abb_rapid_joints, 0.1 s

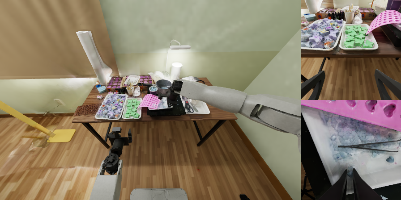R joints -74 -35 91 80 -14 -47 61, 663 -85 82, 5 14 -99, 99 -11 4, 10. L joints -30 3 3 -127 4 26 -1, 455 248 74, 95 2 -32, 1 -100 0, 89. Torso joints -345. Camera 158 62 670, 69 0 -72, 0 -100 -1
T_ROB_R: MoveAbsJ [-74.4,-34.6,90.8,79.6,-14.1,-47.5,60.6], vmax, fine, tool0;
T_ROB_R: g_MoveTo 10.3;
T_ROB_L: MoveAbsJ [-29.8,3.4,2.6,-126.7,4.2,25.8,-0.8], vmax, fine, tool0;
T_ROB_L: g_MoveTo 88.8;
Set_torso [-345.0];

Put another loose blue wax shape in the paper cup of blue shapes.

T_ROB_R: MoveAbsJ [-75.0,-34.8,90.7,80.0,-14.2,-47.8,61.0], vmax, fine, tool0;
T_ROB_R: g_MoveTo 0.8;
T_ROB_L: MoveAbsJ [-29.8,3.3,2.5,-126.5,4.1,25.6,-0.9], vmax, fine, tool0;
